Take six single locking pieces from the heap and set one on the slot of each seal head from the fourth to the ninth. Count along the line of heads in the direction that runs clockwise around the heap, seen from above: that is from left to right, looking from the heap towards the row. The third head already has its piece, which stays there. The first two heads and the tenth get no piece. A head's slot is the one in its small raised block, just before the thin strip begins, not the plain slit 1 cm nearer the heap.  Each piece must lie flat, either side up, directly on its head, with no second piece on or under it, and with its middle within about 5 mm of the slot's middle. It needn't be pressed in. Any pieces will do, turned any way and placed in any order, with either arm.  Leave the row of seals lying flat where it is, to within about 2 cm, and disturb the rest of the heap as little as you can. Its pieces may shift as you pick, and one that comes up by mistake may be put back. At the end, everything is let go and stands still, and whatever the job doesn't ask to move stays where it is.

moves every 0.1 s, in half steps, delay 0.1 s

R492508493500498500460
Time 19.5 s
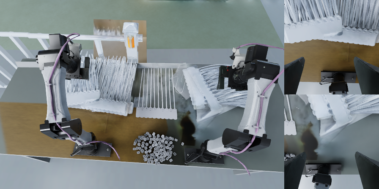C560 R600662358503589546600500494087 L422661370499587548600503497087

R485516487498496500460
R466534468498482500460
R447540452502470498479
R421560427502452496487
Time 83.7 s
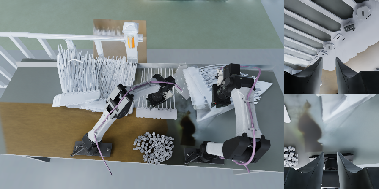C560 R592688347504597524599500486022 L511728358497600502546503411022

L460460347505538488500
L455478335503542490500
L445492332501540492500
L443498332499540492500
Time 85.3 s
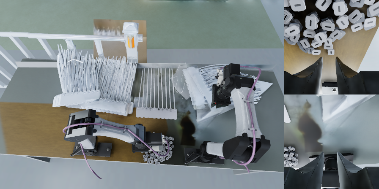C560 R592688347504597524599500486022 L493732301508600503498503400022

L500496494
L500496496
hold
hold
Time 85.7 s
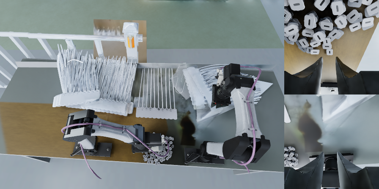C560 R592688347504597524599500485022 L493732300509600503499503400022

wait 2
L496512500500500506500
L490522499499498512500
L486534499499498518500
L480542501499498522500
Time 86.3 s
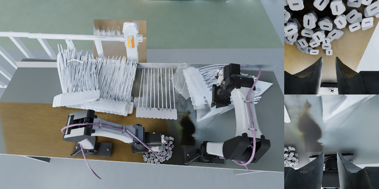C560 R592688347504597524599500485022 L492734300505600503499503400022

L482536501501498518500
L486528501501498514500
L490520501499500510500
L492518501499500510500
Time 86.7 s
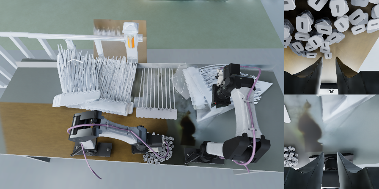C560 R592688347504597524599500485022 L490737300501600502500502400022

L494514502499500508500
L494512502501500508500
L496510502502500506500
L496510502502500506500
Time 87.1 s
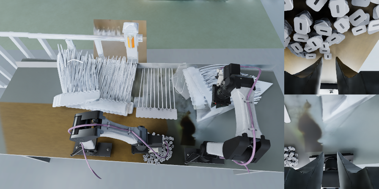C560 R592688347504597524599500485022 L490738300500600502500502400022

L496508502
L500504502
L500504502
L500504502
hold
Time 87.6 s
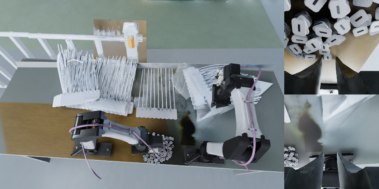C560 R592688347504597524599500485022 L490738300498600502500502400022

hold
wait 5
L500504500500500502484
L500504500500500502484
L500502504502500500493
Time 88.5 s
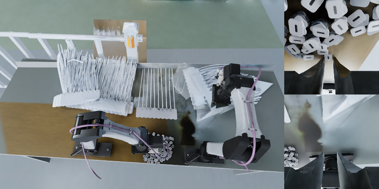C560 R592688347504597524599500485022 L490738299498600501500501400011

L500502506
L499502508
L499502508
L500502506
L500502506
L500502506
L500502506
L510492507502500496490
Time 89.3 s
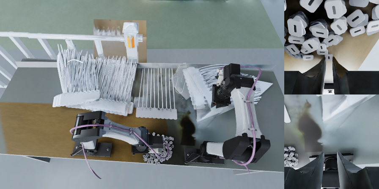C560 R592688347504597524599500485022 L490738299498600501500501400011

L520480507503500492490
L520470507503500492490
L520460505503500492490
L523440512501496490490
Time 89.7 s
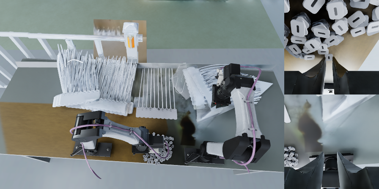C560 R592688347504597524599500485022 L490736300496600502500502400011

L527424518499492490490
L546420555499484486490
L564424592499476484490
L572446623501472486490
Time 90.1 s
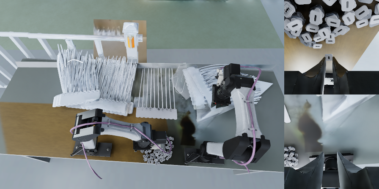C560 R592688347504597524599500485022 L496727309498600502512502401011

L569474635501474492490
L561492638500476496490
L559494642500476496490
L567488643500476494490
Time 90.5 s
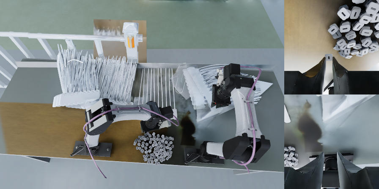C560 R592688347504597524599500485022 L505727329497600501527502404011

L571484645503476492490
L571486641503476492490
L569490637505476490490
L557506612505478490490
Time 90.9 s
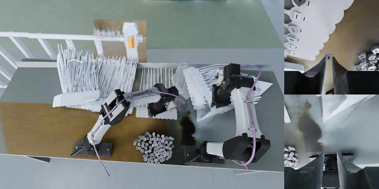C560 R592688347504597524599500485022 L516728353497600501542502409011

L544518589505480492490
L525518554502486496490
L514514531500492496490
L505498516500494494490
